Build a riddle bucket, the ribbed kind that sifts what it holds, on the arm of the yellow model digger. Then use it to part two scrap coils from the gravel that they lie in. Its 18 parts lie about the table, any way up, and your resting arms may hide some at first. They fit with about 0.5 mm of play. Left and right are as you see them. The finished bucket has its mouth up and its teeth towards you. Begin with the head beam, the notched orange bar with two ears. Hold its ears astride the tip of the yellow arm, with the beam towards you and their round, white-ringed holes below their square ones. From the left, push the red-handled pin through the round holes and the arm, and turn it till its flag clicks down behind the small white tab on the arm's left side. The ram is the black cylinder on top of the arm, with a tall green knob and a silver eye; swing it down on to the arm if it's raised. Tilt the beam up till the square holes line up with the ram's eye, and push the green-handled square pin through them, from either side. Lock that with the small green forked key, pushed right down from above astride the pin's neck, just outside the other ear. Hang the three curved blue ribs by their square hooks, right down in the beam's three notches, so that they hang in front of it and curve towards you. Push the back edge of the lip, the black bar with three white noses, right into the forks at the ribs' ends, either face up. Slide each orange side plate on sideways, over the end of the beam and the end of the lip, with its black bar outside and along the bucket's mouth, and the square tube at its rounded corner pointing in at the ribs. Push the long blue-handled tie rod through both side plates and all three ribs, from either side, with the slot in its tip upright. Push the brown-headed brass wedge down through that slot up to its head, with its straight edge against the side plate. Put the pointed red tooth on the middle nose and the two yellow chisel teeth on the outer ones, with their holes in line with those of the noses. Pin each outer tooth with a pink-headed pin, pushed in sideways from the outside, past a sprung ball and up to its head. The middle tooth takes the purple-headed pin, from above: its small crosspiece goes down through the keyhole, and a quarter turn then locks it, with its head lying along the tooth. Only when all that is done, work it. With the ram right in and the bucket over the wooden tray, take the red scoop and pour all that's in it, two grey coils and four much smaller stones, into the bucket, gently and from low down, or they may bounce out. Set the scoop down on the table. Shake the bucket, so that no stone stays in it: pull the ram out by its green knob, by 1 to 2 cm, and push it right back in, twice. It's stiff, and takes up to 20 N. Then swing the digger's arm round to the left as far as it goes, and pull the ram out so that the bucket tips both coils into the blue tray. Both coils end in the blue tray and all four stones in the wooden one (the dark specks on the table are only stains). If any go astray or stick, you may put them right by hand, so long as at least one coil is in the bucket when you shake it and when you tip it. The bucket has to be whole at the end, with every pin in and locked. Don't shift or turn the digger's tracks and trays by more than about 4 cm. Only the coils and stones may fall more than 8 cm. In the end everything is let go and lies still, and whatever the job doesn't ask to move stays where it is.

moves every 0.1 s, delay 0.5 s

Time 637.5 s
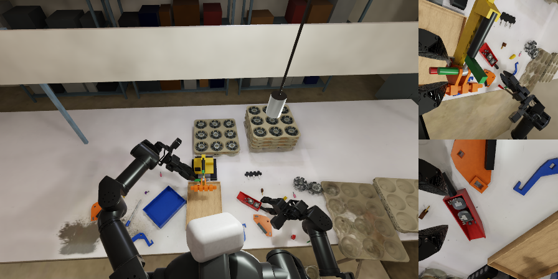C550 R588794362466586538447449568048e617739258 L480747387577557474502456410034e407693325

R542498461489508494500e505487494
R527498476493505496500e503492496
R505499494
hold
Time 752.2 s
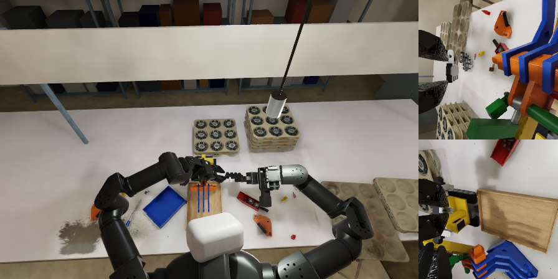C550 R536744382450578537413455477010e626692303 L521736384573566518474502597031e409689326

L501503500
L501502500
L501502500500500500470
L500502500500500500470
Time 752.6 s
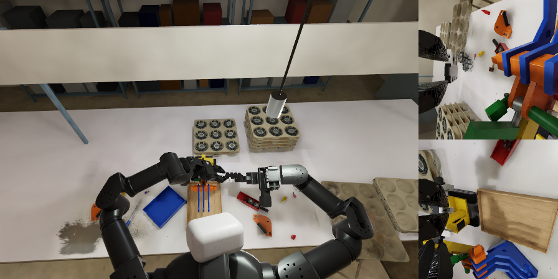C550 R536744382450578537413455477010e626692303 L522737384573566518474502597031e409690326

L500502500500500500478
L500501500500500500486
L500501500500500501486
L500501500500500501486
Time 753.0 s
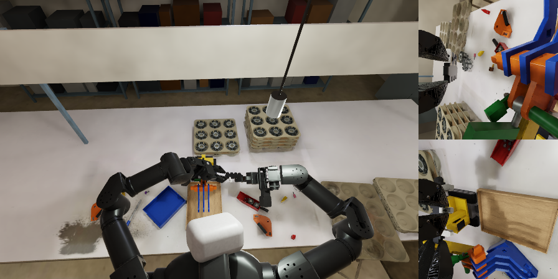C550 R536744382450578537413455477010e626692303 L523738385573566519474501597027e410690326

hold
hold
hold
hold
R500500500500500500521
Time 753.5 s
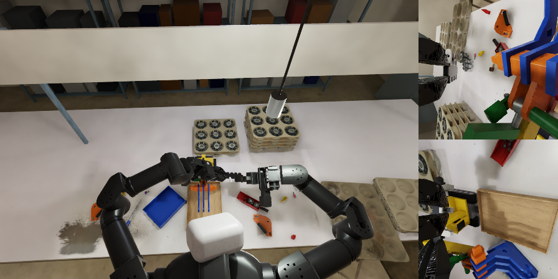C550 R536744382450578537413455477010e626692303 L523738385573566519474501597016e410690326

R500500500500500500521
R500500500500500500519
R500500500500500500508
hold
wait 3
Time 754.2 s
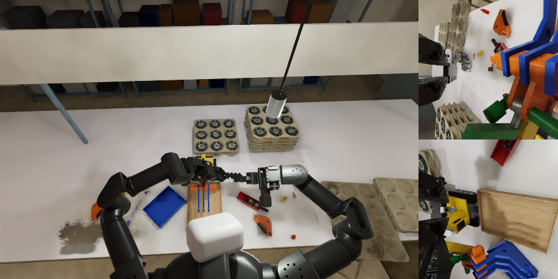C550 R536744382450578537413455477025e626692303 L523738385572567519474501597016e410690327

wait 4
R505492496e502500497
R514478489e506499489
R518474489e507499486
R511485496e504499492
R503497500
hold
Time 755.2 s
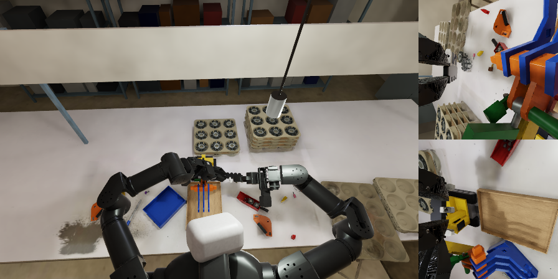C550 R536743381450578537414455477030e626692302 L523738385572567519474501597016e410690327

hold
hold
L500502494498501498490e497504499
L501505480493504495490e491513495
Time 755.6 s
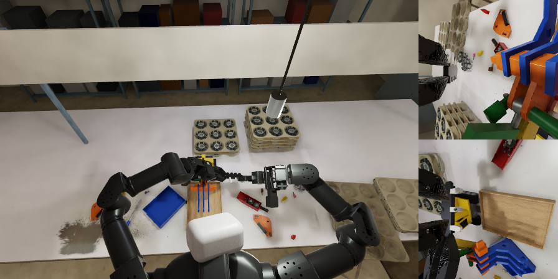C550 R541736378450578537414455477030e628692299 L523738385572567519474501597016e410690327

L500509460487507491490e484525490
L498508444482508486490e477535484
L493504434479509483490e472541476
L487500429479510482490e470541470
L482494429480511482490e470538465
L477490433481510483490e472533462
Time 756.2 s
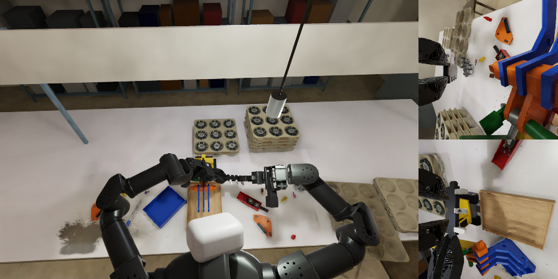C550 R541736378450578537414455477030e628692299 L523739379576564511478509597016e407694325

L476487440483508485490e475526462
L477487449486507488490e479518466
L482489461490506491490e484511473
L489494476494503495490e490506483
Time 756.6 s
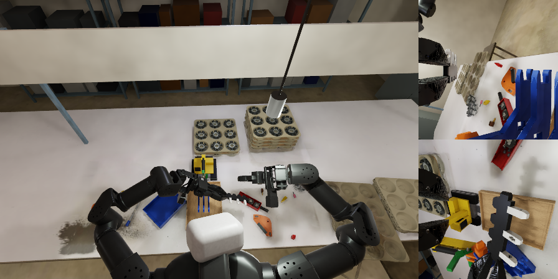C550 R541736378450578537413455477030e628692299 L521739353589543484498538592016e397708315

L495498489498501498490e495502492
L499500496
hold
hold
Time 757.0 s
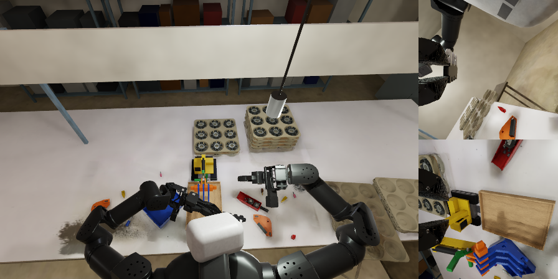C550 R541736378450578537413455477030e628692299 L512733330592519467518555581016e389717302

hold
hold
L499501501e499501498
L495503506501498499490e498505493
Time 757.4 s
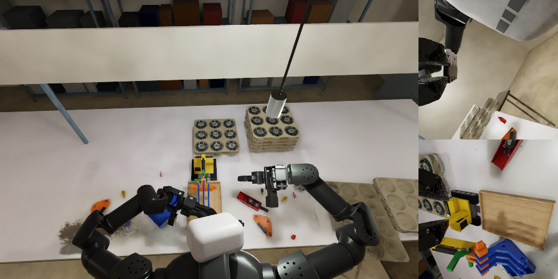C550 R541736378450578537413455477030e628692299 L511732326592515465521557580016e387718298

L490507513502494497490e495510484
L483511518503492496490e492513476
L476517520504491497490e491513471
L471521521505489498490e490512467
L466526519505489500490e489509464
L462529514505491502490e490505464
